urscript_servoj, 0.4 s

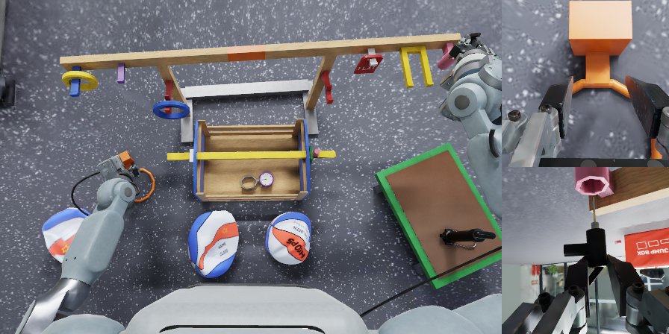R joints -26 24 -6 94 -88 25 -50, 651 -536 487, 78 -38 -49, 44 90 0, 18. L joints 68 -54 -13 -78 -69 24 -36, 429 437 40, 44 24 -86, 48 -88 0, 46. Camera 155 -8 1213, 24 1 -97, 0 -100 -1
servoj([-0.4556, 0.4261, -0.0963, 1.6449, -1.5315, 0.4278, -0.8647]) # right
rq_move(211) # right
servoj([1.1808, -0.9487, -0.2264, -1.3558, -1.2099, 0.4237, -0.6201]) # left
rq_move(140) # left

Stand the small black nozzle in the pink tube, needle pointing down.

servoj([-0.4780, 0.4274, -0.1044, 1.6473, -1.5450, 0.3924, -0.8637]) # right
rq_move(247) # right
servoj([1.1796, -0.9457, -0.2227, -1.3558, -1.2140, 0.4207, -0.6216]) # left
rq_move(143) # left
